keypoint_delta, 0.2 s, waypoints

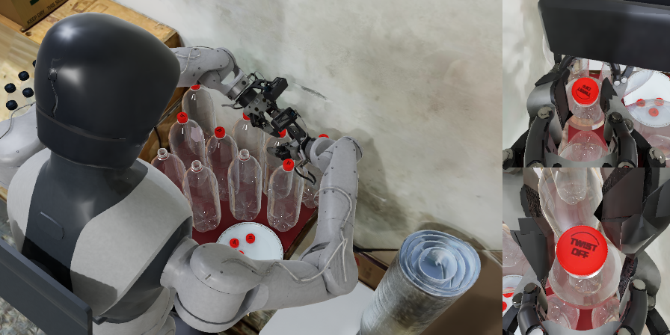R 80 1088 837, -59 53 61, 71 -1 70, 81. L 81 1027 835, 73 50 -47, -55 0 -84, 31. Camera 1356, 0 82 57, 100 0 0

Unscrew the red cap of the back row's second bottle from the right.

R500500500511500511489500489 L499500498519502529485502478
